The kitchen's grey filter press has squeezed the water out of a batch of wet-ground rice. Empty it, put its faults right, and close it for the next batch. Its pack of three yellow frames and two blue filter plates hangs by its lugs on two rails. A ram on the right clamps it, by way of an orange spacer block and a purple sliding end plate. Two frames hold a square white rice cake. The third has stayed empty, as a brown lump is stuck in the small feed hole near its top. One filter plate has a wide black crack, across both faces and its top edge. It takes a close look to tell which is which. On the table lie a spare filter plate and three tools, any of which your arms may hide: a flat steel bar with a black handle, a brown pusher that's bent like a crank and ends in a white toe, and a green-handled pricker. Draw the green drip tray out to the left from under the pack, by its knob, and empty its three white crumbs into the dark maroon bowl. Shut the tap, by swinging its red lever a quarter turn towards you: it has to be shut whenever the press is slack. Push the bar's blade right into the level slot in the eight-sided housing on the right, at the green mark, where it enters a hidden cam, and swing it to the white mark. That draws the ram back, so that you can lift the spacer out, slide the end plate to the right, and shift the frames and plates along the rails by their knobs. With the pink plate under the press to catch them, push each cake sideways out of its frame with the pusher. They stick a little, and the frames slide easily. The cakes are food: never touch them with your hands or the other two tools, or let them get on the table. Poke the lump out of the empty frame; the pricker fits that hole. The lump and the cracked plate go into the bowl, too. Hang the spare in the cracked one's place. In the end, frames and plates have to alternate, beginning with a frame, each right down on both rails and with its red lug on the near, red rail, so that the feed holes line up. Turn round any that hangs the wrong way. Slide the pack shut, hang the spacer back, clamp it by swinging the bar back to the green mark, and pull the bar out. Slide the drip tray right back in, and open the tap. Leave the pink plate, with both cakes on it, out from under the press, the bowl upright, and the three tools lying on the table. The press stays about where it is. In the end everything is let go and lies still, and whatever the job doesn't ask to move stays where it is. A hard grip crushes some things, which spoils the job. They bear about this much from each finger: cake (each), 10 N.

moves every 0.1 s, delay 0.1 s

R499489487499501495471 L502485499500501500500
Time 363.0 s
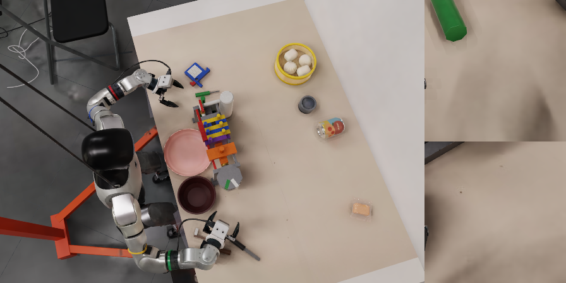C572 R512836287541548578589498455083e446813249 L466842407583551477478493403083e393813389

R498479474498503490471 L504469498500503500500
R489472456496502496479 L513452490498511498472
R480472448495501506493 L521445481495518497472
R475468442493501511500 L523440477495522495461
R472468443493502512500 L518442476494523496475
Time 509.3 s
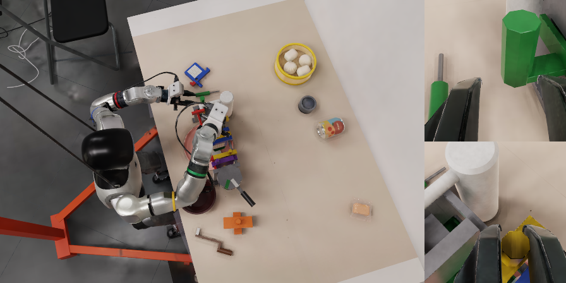C572 R509793369537564568588501452012e480777298 L481830401592538506507498400032e396816387

R486443490520493500490 L499529534498486517505
R480438486527489498490 L506528527501488515500
R466451475527481495490 L505518515501493509500
R457466467523476493490 L499511509501496505500
R450493460513473492490e500532457 L497504508501497502500
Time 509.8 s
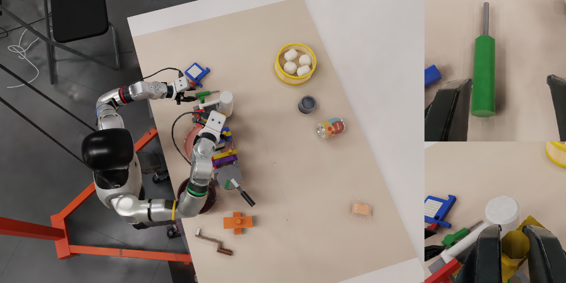C572 R502773359524537590594513469012e481779286 L482838409583554516520499402037e401815390

R450512457505472493490e494531459 L498500507502498501500
R455531457496475495490 L498499507
R463539458490480497490 L499498506
R473547460486488500490 L499499505
R483553460483495501490 L499499504
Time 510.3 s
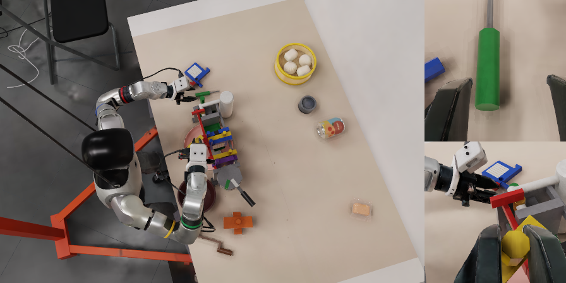C572 R484785340495539592600509501012e476790267 L482839410582555517520500402037e401815390

R497555459482505500490e472505458 L499499503
R507555458482512497490e468501459 L500499503
R511552463484514496490 L500499502
R512550468487514495490
R511541479492510495490
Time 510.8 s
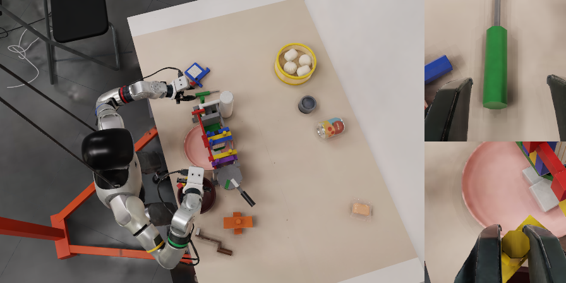C572 R486812320511564576598505481012e464795252 L482839411582555518521500402037e401815390

R508537489496506496490
R506526497499502497490
R502522500
R501513500
R499508500
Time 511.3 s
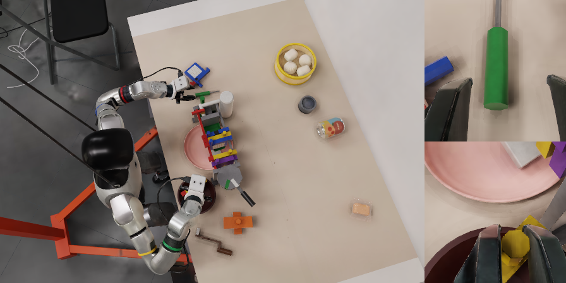C572 R488821318517565575597501477012e459799249 L482839411582555518521500402037e401815390

R499504500
R498504500
R498504500
R499503500
R499503500
R499502500
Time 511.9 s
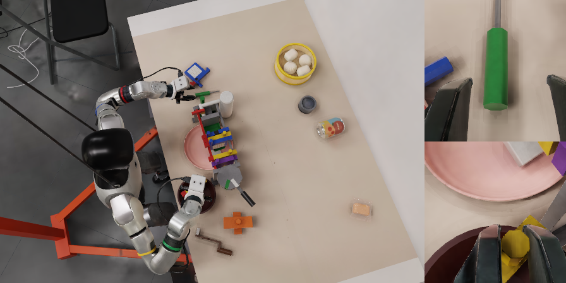C572 R488822319516565574598501478012e459800249 L482839411582555518521501402037e401815390

hold
hold
hold
L504505502
L508511505500501500500
L512518507499502500500
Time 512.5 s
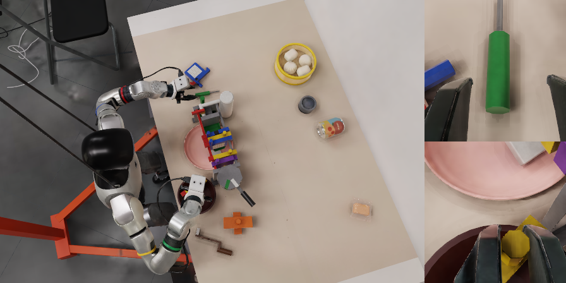C572 R488822319516565574597501478012e459800249 L483839412583553519521501402037e402816391

L512524507
L511522506
L510519503
L509517501500501501494
L509514500500501500494
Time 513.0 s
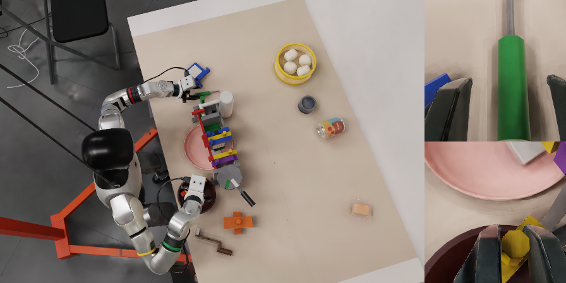C572 R488822319516565574597501478012e459800249 L488846414583553517520501402035e407817391

L505510499
L502506499
L501503498
L501502498
L501502497
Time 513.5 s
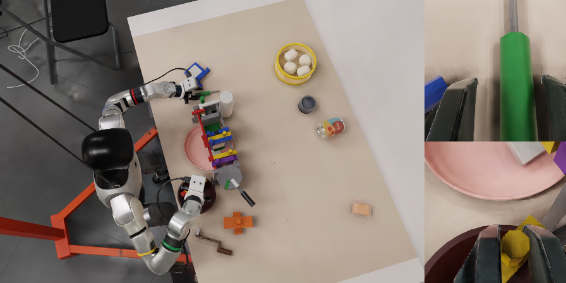C572 R488822319516565574597501478012e459800249 L489848415583553517520501402032e409818390

L501502497
L501501498
hold
hold
L500501500499500501468
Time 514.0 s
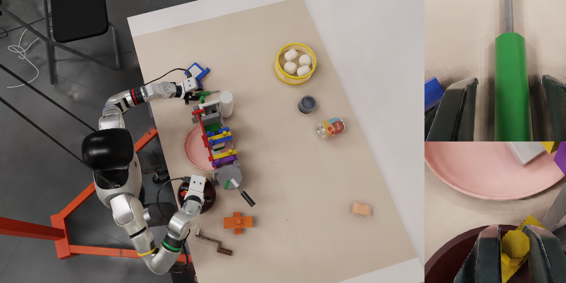C572 R488822319516565574597501478012e459800249 L490848414583553517519501402032e409818390

L500501500499500501468
L500501499499500501482
L499501500500500500486
L499501500500500500486
L499501500500500500486
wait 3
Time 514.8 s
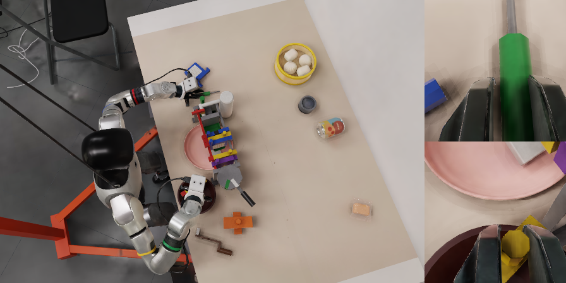C572 R488822319516565574597501478012e459800249 L490848414583553516519500402015e409818390

hold
L500490500
L500480500
L494472496497502501490
L488469494496503501490
L468479484491508505490
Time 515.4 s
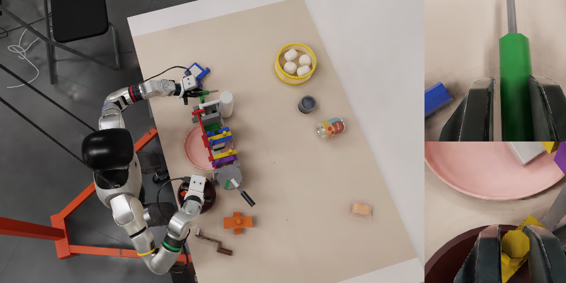C572 R488822319516565574597501478012e459800249 L485842413580558512516498401015e404813392

L451491475485513508490
L444490468482518507490
L446483465481520505490
L455474461482524501490
L462468458482527499490
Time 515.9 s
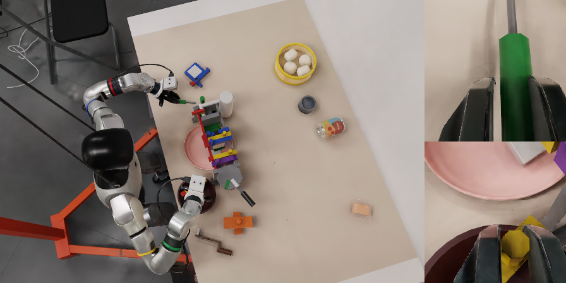C572 R488822319516565574597501478012e459800249 L461841400570568478495474404015e391804393

L477465450483529497490
L487468444483529497490
L499476436483526499490
L504486432483522503490
L508495429482519506490
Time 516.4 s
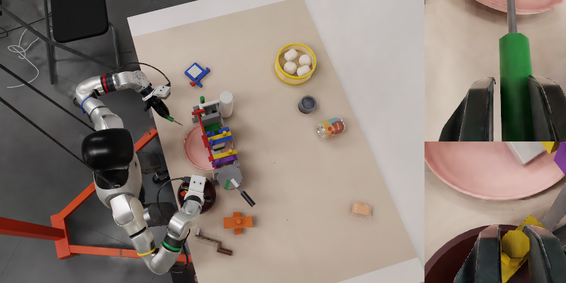C572 R488822319516565574597502478012e459800249 L457829373551555434455451425015e393799394

L508502428483517508490
L508503429484517508490
L506504427485518508490
L506499430488519505490
L503497430490521504490
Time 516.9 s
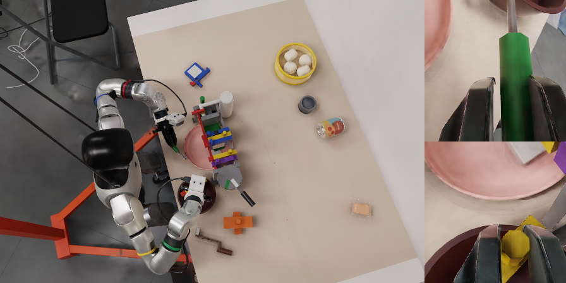C572 R488822319516565574597502478012e459800249 L464828345530543415440439449015e408806397

L504498446494515503490
L506501462497508503490
L503504482499503504490
L501500492
hold
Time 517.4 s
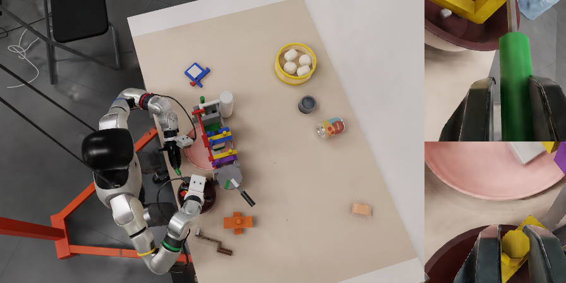C572 R488822319516565574597502478012e459800249 L466828330516540410435435460015e423813394

L501497498
L501497498
L501497498
L500498499
L501498499
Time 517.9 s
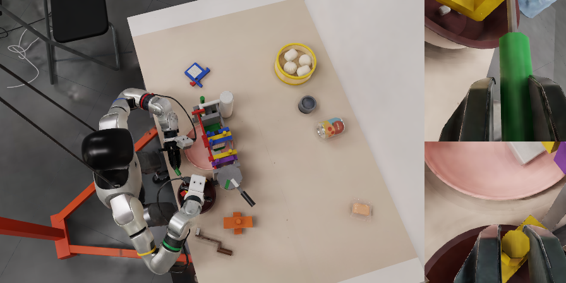C572 R488822319516565574597502478012e459800249 L466828329516539409435435461015e423813394

hold
hold
hold
hold
L501498498
L503497496500500501490
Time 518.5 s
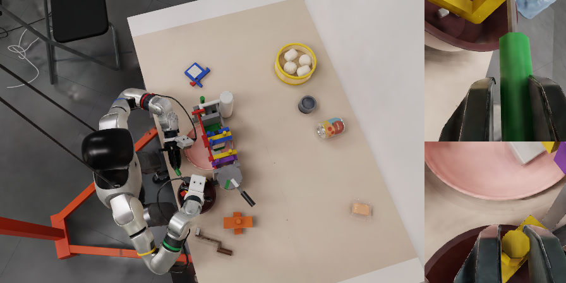C572 R488822319516565574597502478012e459800249 L466827329516539409435435461015e424813394

L502497497
L501498497
L502497497501500502490
L502498497
L502499496
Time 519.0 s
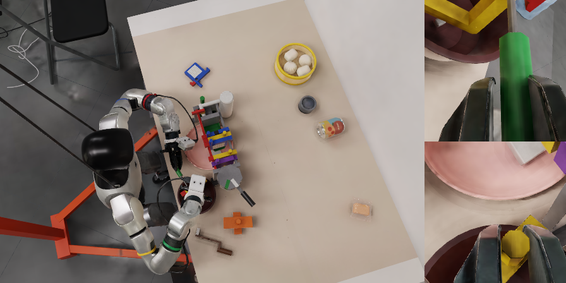C572 R488822319516565574597502478012e459800249 L468825327515539409436434461015e426813393

L502501495
L503500494
L504501494
L504500494
L504500493
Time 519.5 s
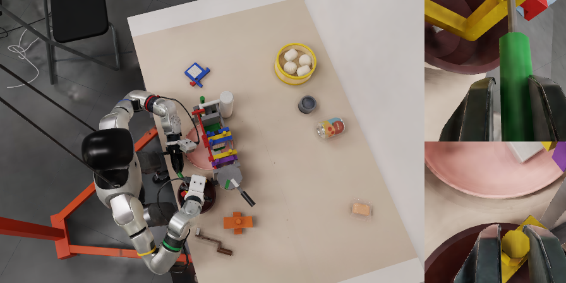C572 R489823318517566573597501476012e459800249 L469826325515540410436434460015e429814392

R499498502 L504499493
R498497503 L505499492
R497497504502498500490 L505498491
R496496505503497500490 L500500500500500500490
R495495507504497500490 L500500500
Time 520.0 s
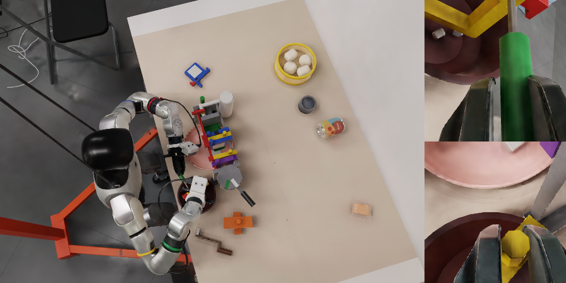C572 R490824316519567571597500474012e458800249 L470826323514541410437434460015e431814391

R495495507504497500490
L501498499
hold
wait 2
L503499498
L504499495
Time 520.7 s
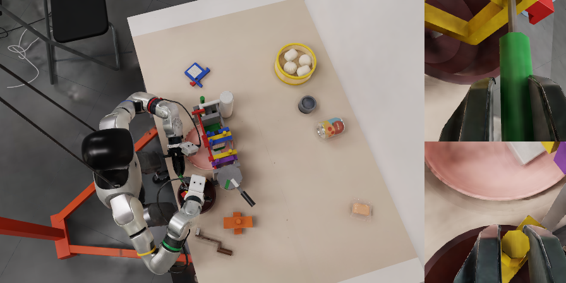C572 R488822319516564575597502478012e458800249 L470826323514541410437434460015e432814391

L504500495
L503500495500500499490
L504499494
L504499495
L503500497
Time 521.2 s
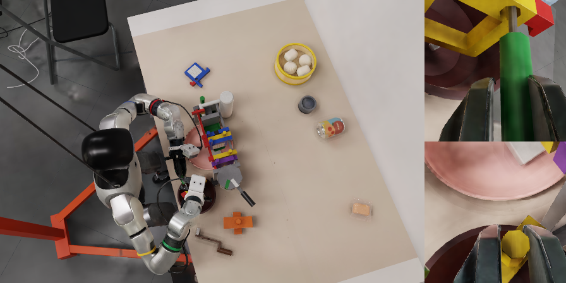C572 R488822318516564575597502478012e458800249 L472826321515541410436435460015e433815390

hold
hold
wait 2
L497500506
L493500512501501500490
L488500520
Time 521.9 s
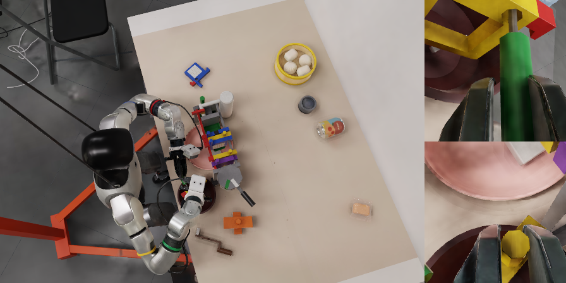C572 R488822318516564575597502478012e458800249 L471826322514541410436434460015e431813391

L486499524
L484498537504497497490
L485496549507494494490
L488497560514489491490
L493496565519486487490
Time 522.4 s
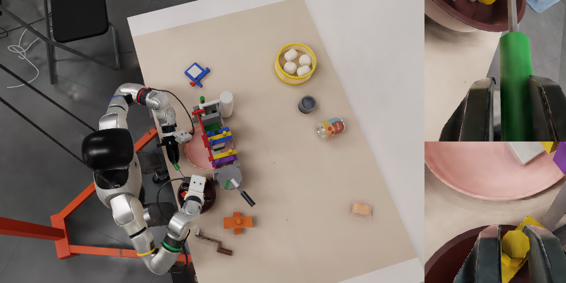C572 R488822318516564575597502478012e459799249 L463827340521547414439438451015e416806397

R500484500 L492502567522485489490
R500467500 L493506569524485490490
R498448501504499500490 L495507572525484491490
R495442501507498502490 L498508576526483492490
R493437508516496502490 L499508578525481493490
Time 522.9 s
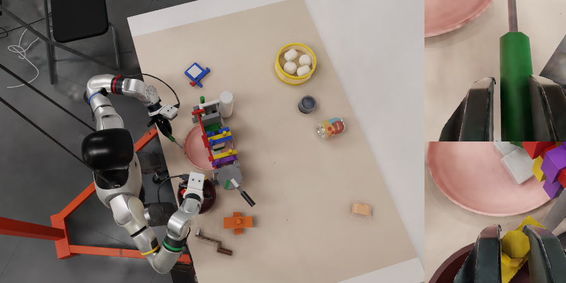C572 R488807319516562577598500480012e463794250 L457831368544567440450462422015e396797397

R493434513523494502490e503486500 L499508580523480495490
R499437525524493501490e513489510 L504506580521477495490
R506438536522492498490 L510505580519475494490
R512451548515493499490 L524504573516472491490
R518467553508496501490 L534505567513471489490
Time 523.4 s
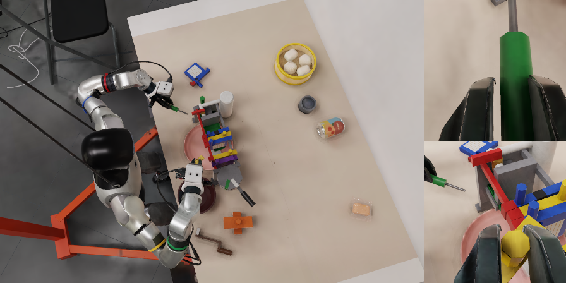C572 R487780332507535593600501492012e470786258 L462833399566572478479490403015e392800394

R520478559502500502490 L546511551509473487490
R522483560498504503490 L552516539507475487490
R520491562494508505490 L553522525505479488490
R518494563492512507490 L551523518505481489490
R519512557486518509490 L529532512504488495490
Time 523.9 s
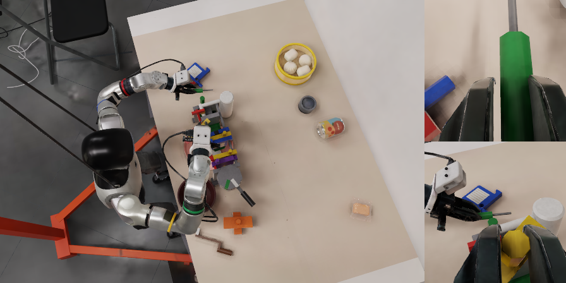C572 R493770360508536593599505489012e480777282 L487837413584554509512497401015e404812393

R522523549483523509490 L512533509505494499490
R528544527480523506490 L499529508505498502490
R534554510479523502490 L498519505504499501490
R533545497484518498490 L499507504503500501490
R524534496488512496490 L499502503
